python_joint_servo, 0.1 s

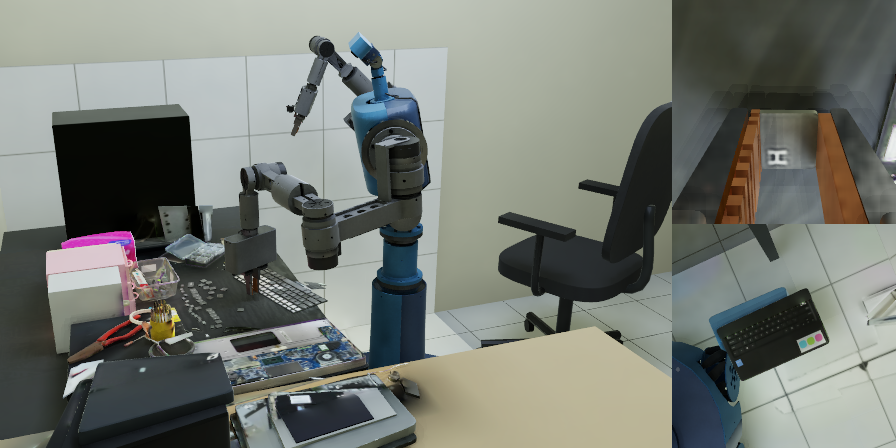R joints -123 8 115 -79 112 25, 324 -487 259, 36 7 -93, -6 -99 -9, 68. L joints -7 51 -101 -86 88 -18, 403 285 27, 0 -1 -100, -70 -71 0, 13. Base. Camera 210 1979 819, -1 -94 -34, -100 1 0
right.servo_j([-2.139, 0.148, 2.010, -1.372, 1.960, 0.435])
right.gripper.move(0.068)
left.servo_j([-0.120, 0.897, -1.765, -1.504, 1.531, -0.314])
left.gripper.move(0.013)
base.move(0.000, 0.000, 0.000)

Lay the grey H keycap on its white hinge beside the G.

left.servo_j([-0.156, 0.912, -1.829, -1.538, 1.551, -0.361])
left.gripper.move(0.009)
